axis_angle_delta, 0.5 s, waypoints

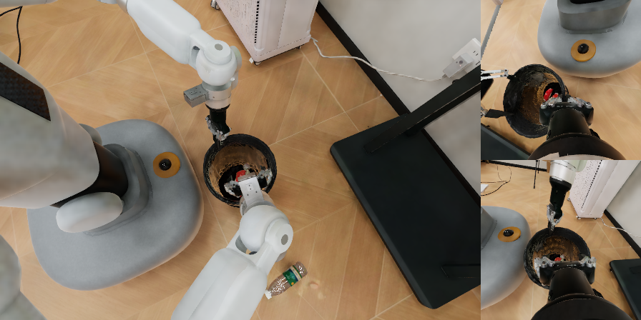R 417 -164 354, 20 62 -76, 98 -15 14, 91. L 378 -36 313, -20 -28 -94, -20 95 -24, 12. Camera 309 -348 1049, 15 30 -94, 90 -44 0

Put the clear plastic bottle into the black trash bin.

right position: -0.8 -12.2 3.7; rotation: -0.32 0.29 -0.90 24.4; gripper: 9.1
left position: 0.0 0.0 0.0; gripper: 0.0
